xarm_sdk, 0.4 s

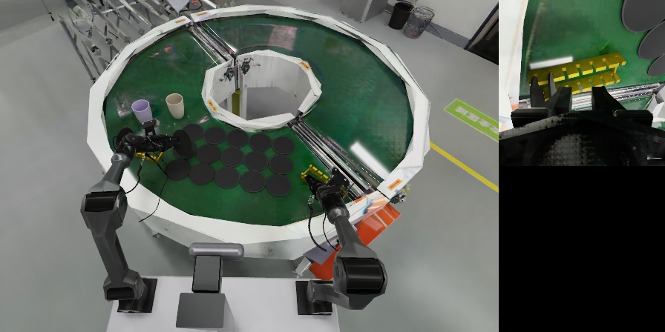R 333 -331 143, 52 -15 -84, 67 68 30, 20. L 539 234 159, 60 -48 -65, 13 85 -51, 4. Camera -147 -47 1011, 56 -2 -83, 1 -100 3
right.set_servo_cartesian([333.0, -330.8, 143.2, 160.3, 26.9, 126.1])
right.set_gripper_position(197)
left.set_servo_cartesian([539.3, 234.4, 159.0, -141.7, 34.5, -164.3])
left.set_gripper_position(44)

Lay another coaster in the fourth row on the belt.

right.set_servo_cartesian([344.6, -391.9, 139.2, 171.3, 41.0, 129.2])
right.set_gripper_position(154)
left.set_servo_cartesian([441.4, 115.5, 139.6, -134.7, 12.0, -153.2])
left.set_gripper_position(0)
